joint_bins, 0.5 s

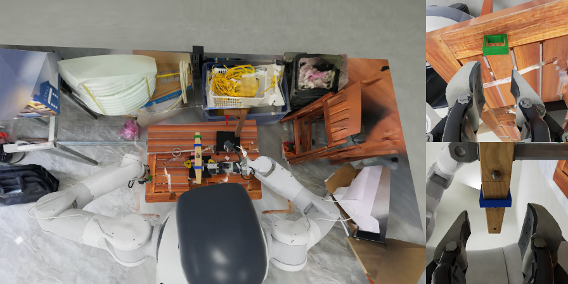R joints -64 -40 27 -101 44 -12 44, 294 26 232, -4 100 -4, 2 -4 -100, 55. L joints 39 -15 3 -111 -110 45 31, 266 351 78, 0 -4 -100, 99 -17 1, 28. Camera 73 3 1325, 30 1 -95, 4 -100 0

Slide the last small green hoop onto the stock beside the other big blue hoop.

128 128 128 128 128 128 128 112 129 121 130 129 124 126 143 57
